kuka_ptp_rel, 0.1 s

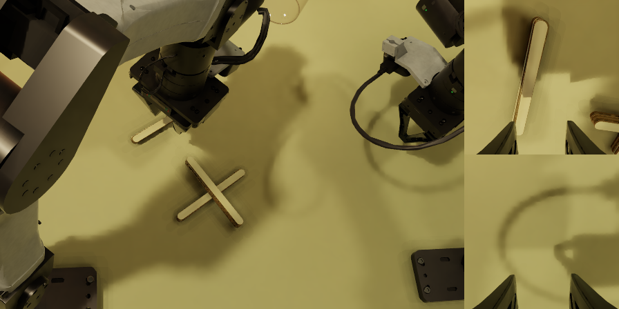R joints 24 80 51 -62 0 -11, 195 -221 73, -1 -1 -100, 57 -82 0, 39. L joints -41 99 66 -59 0 1, 217 115 57, -3 2 -100, -68 -73 1, 37. Camera -112 201 711, 38 -22 -90, -9 -98 20

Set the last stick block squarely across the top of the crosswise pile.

R: GRIP(40.0)
L: PTP_REL {A1 0.20, A2 0.29, A3 0.42, A4 -0.37, A5 -0.03, A6 0.85}
L: GRIP(35.6)
